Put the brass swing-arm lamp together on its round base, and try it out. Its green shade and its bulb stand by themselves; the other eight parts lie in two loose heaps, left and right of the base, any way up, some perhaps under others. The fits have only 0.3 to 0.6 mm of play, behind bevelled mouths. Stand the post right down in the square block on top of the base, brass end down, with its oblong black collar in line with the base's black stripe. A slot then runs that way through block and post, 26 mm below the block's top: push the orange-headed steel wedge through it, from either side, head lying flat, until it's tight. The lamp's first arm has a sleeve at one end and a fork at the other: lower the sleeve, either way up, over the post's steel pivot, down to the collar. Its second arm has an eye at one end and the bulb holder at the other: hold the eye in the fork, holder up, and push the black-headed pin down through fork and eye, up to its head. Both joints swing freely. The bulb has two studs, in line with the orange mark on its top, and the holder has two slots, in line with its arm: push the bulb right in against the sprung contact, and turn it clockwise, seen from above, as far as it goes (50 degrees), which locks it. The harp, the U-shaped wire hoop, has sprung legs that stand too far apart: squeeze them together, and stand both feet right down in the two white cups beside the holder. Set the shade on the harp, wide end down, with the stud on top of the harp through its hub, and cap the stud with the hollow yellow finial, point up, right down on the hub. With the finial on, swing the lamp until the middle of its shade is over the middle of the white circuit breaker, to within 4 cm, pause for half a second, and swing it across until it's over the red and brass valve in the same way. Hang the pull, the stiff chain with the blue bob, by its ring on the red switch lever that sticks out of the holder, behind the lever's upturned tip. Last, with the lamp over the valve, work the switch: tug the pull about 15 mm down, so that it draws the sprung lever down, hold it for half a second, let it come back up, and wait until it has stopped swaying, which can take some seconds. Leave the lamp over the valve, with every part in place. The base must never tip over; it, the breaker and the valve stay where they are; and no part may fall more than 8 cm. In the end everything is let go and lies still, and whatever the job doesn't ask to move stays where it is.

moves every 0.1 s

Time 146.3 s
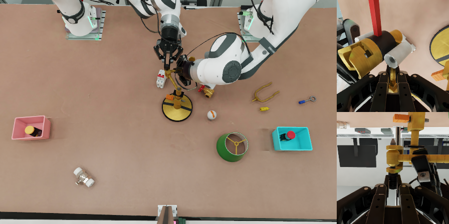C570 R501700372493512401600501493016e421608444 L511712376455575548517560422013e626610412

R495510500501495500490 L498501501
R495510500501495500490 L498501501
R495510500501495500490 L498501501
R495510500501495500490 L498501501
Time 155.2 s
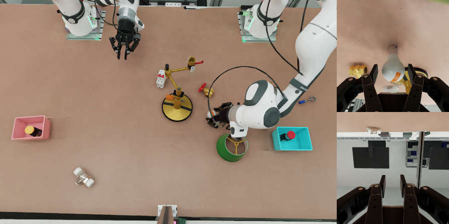C570 R450705388493512401600500493029e400591462 L554746334462586533436501423063e640628397

hold
hold
hold
L500499500500500501460
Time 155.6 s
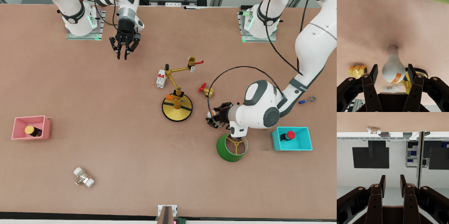C570 R450705388493512401600500493029e400591462 L554746334462587532436501423063e640629397

L500499500500500501460
L500499500500500501460
L500499500500500501460
L500499500500500501460
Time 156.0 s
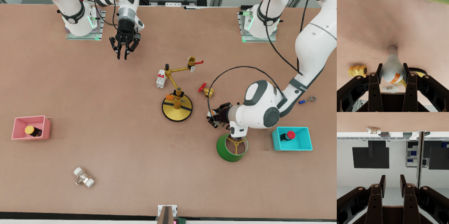C570 R450705388493512401600500493029e400591462 L554746334462587532436501423044e640629397

L500499500500500501460
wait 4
L500495500
L500491501
L500484502
